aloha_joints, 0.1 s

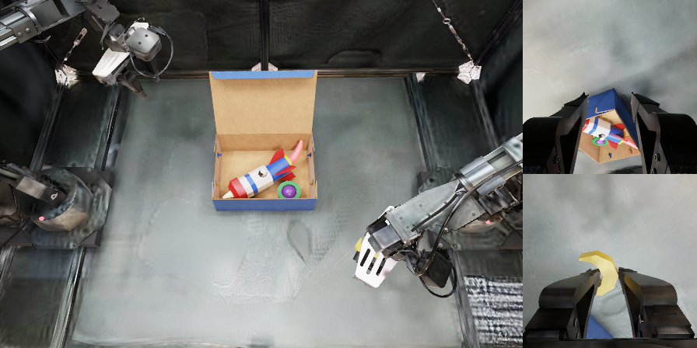R joints 28 -6 36 -1 60 -120, -128 -210 99, 1 -1 -100, -84 54 -1, 19. L joints 59 -11 23 -20 76 88, 226 254 202, -14 -31 -94, 90 -43 0, 42. Camera -295 -15 828, 43 2 -90, 1 -100 -2
[1.036, -0.197, 0.395, -0.348, 1.330, 1.536, 0.69, 0.481, -0.106, 0.620, -0.013, 1.047, -2.090, 0.31]

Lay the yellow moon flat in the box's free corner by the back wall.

[1.036, -0.197, 0.395, -0.348, 1.330, 1.536, 0.68, 0.389, -0.066, 0.543, -0.012, 1.079, -2.065, 0.07]
